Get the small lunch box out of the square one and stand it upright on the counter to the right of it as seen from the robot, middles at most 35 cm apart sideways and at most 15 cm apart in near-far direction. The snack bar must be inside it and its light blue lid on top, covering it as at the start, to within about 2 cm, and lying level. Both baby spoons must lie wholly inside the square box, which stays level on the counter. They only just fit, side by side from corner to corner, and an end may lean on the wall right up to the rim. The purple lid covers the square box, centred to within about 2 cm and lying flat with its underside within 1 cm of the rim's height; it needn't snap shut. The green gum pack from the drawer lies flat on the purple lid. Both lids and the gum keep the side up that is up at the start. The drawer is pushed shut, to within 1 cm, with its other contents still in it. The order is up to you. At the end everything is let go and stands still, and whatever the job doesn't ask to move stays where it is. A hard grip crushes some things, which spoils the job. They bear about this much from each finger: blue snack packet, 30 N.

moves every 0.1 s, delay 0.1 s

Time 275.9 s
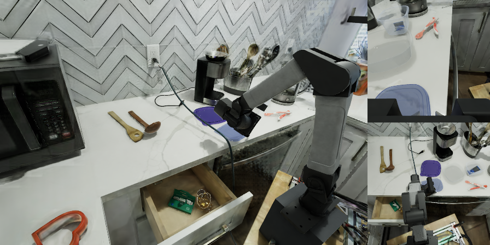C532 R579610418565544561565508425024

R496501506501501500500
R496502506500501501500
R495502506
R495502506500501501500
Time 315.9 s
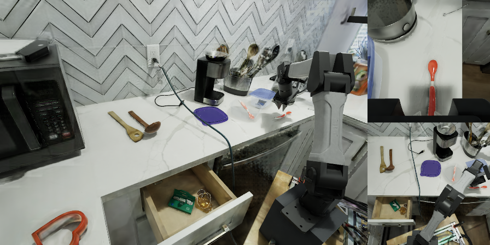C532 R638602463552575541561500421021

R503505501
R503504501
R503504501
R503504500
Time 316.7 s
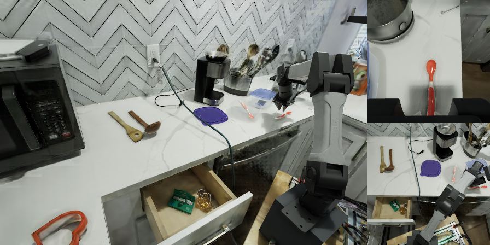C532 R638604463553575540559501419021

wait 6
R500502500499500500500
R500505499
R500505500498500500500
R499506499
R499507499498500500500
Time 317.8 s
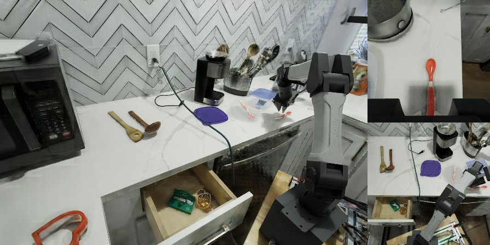C532 R639606463553575539559500419021

R499505499
R499506499498499501500
R499508499
R499508499498499501500
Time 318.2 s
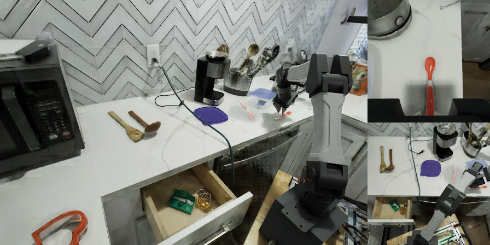C532 R639607463553576538559499419021

R499508499498499501500
R499509499497499501500
R499508499
R499508499
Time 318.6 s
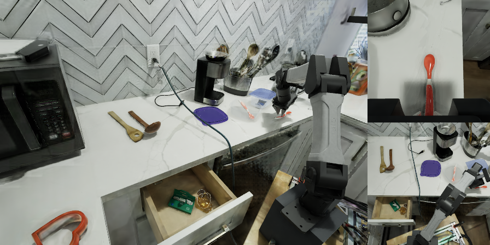C532 R638611462553577536559498419021

R499506499498499501500
R499505499
R499507499498499501500
R499508499
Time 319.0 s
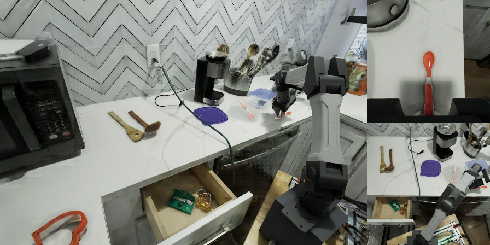C532 R638612462552578535559497419021

R499508499498499501500
R499508499498499501500
R500500500500500500500
hold
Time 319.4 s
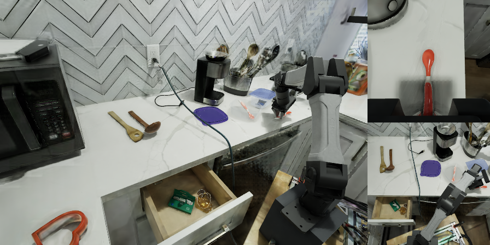C532 R638613462552578534559496419021

R500499500
R499498499
hold
R499499499500500500479
R499498499500500500479
R499499499500500500488
R499499499500500500488
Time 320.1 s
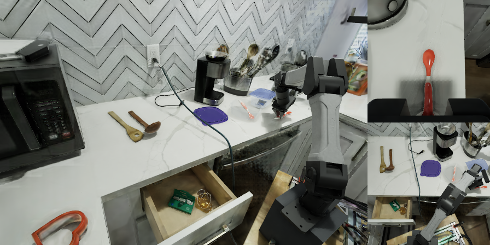C532 R638613462552578534559496419013

R499499499500500500488
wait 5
R500474502505500499490
R501450506510500498490
R501430507514500498490
R502411509519500497490
R502424507516500497490
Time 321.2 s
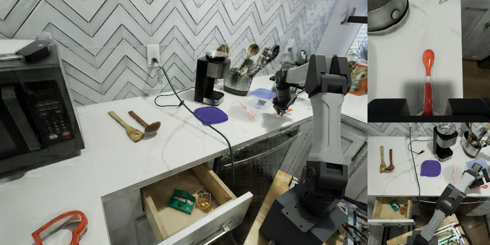C532 R639607462553576538559500419013

R500425504515499497490
R499430503514499498490
R492436503511494498490
R486436503510490498490
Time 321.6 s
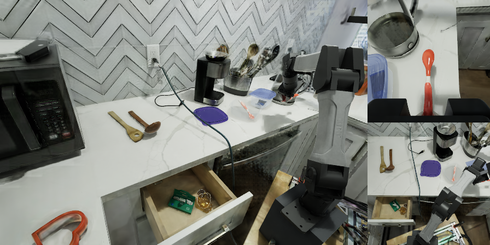C532 R639587464555568549559510420013

R477451505504484498490
R469466506499478498490
R460481507494473499490
R456490505491470499490
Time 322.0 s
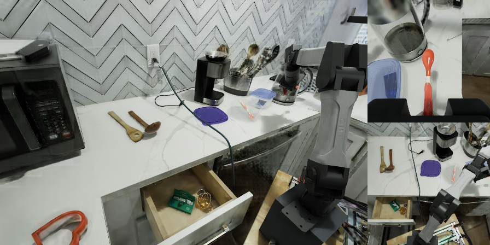C532 R634581465550567555568509427013

R456494503490469499490
R457497503490468499490
R457497502490468499490
R457496501491468499490
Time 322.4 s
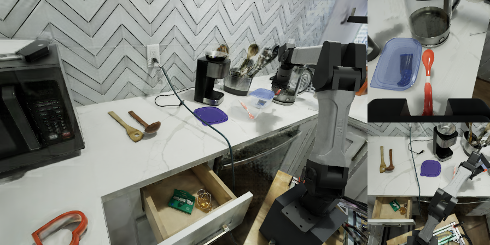C532 R624582465538571559582503443013

R457496500492467499490
R457500498491467499490
R457502494491467499490
R457502493491467499490
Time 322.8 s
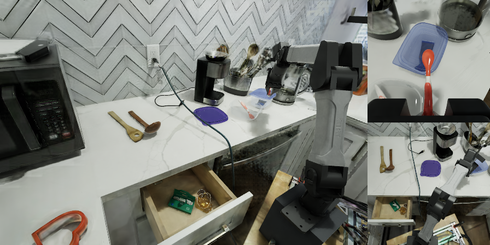C532 R613582464523575562594498467013

R457501494492467499490
R458498494493467499490
R461496496495469499490
R464496497496471500490
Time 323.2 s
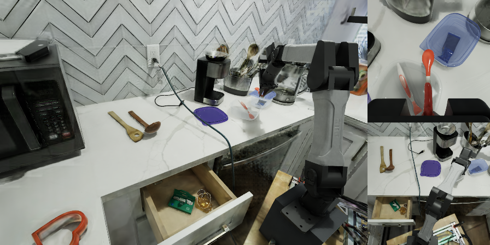C532 R603583461508579560600495493013

R467502497496474500490
R471505497495476501490
R474507497495479501490
R479505498496483501490
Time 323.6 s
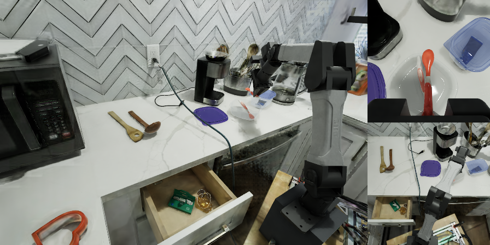C532 R595584460497581558599495513013

R484504499497487501490
R487504501498490501490
R490505502498492501490
R490507502497493501490
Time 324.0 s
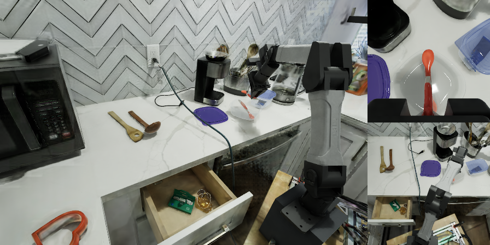C532 R593586459493583555598495520013

R490508502497493501490
R490507502497493502490
R490502502498493502490
R490499502499494502490
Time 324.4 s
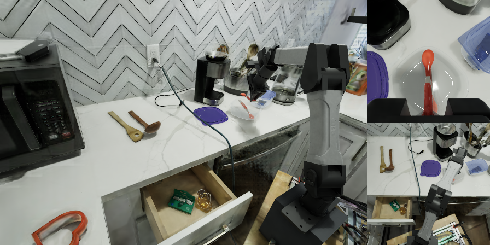C532 R593590459493585553598495521013

R491496502500494502490
R491496503500494502490
R491496503500494502490
R491495503500494502490
R492496502500495501490
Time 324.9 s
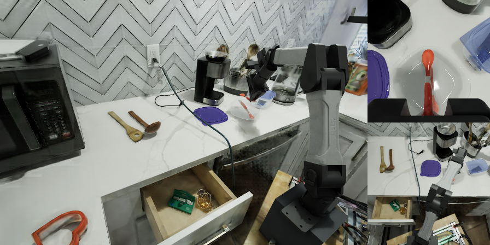C532 R592590459491585552597496523013

R494499500500496501490
R497501499
R499502498
R501502499
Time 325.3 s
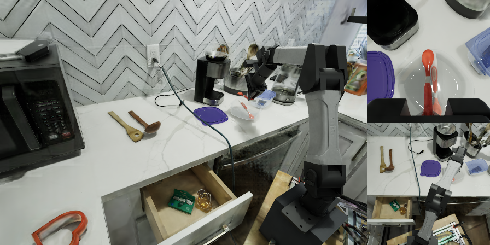C532 R590589459488584552596497527013

R501501500
R501501500
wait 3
R500505501499501499490
R498509503498502499490
R498519503496502499490
R498526502494502499490
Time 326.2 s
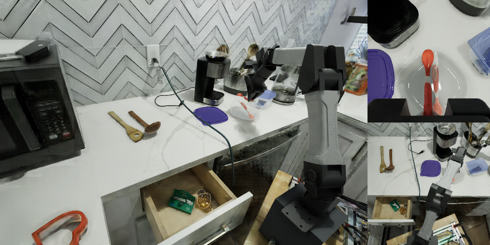C532 R590591460488585551596498527013

R499526500494502499490
R500523500495502499490
R500512500497502499490
R501508501
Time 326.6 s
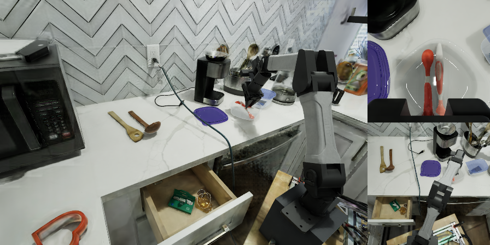C532 R590601459488589544596499528013

R501508502499502499490
R501506502
R502507505501503499490
R504505508503504500490
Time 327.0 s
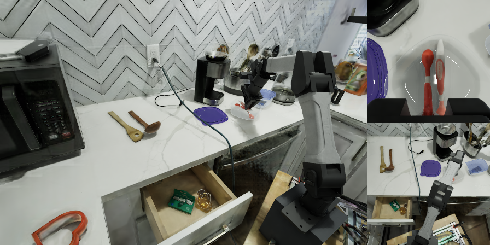C532 R590603459488590542596500528013

R504502508504504500490
R504504509506504500490
R505506509508504501490
R505507508510504502490
